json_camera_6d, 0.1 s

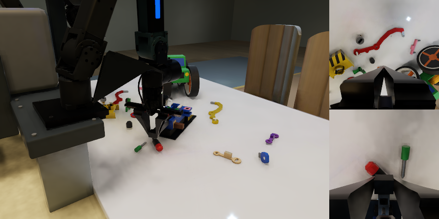R -34 69 707, 0 92 39, -91 -16 37, 26. L -304 -240 1028, 33 75 57, 35 -66 67, 0. Camera 383, 0 -93 -37
{"right": {"position": [-0.034, 0.069, 0.707], "rotation": [-0.404, 0.354, -0.844, -0.915, -0.160, 0.371], "gripper": 0.026}, "left": {"position": [-0.304, -0.240, 1.028], "rotation": [-0.879, 0.020, 0.477, 0.346, -0.662, 0.665], "gripper": 0.000}}

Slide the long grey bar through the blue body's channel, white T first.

{"right": {"position": [-0.032, 0.067, 0.713], "rotation": [-0.404, 0.357, -0.842, -0.915, -0.160, 0.371], "gripper": 0.014}, "left": {"position": [-0.304, -0.240, 1.028], "rotation": [-0.878, 0.020, 0.478, 0.346, -0.662, 0.665], "gripper": 0.000}}
